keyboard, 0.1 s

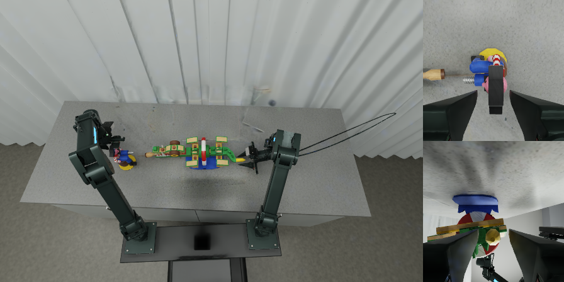R 144 1054 436, -90 43 -3, 3 0 -100, 44. L -491 950 459, 1 100 0, -100 1 -3, 47. Camera 1137, -1 89 46, 100 1 0

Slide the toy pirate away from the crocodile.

R> d1 r1 s1 L> r1
